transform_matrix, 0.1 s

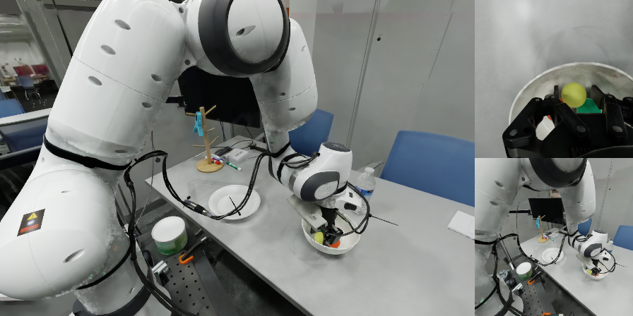R 550 -58 34, 0 0 -100, 19 98 0, 56. Camera 92 -326 625, 44 75 -49, 84 -54 -6
matrix: -0.981 0.193 0.000 0.550 0.193 0.981 0.000 -0.058 -0.001 0.000 -1.000 0.034; gripper: 0.056

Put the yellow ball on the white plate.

matrix: -0.981 0.194 0.001 0.550 0.194 0.981 0.003 -0.058 0.000 0.003 -1.000 0.034; gripper: 0.053
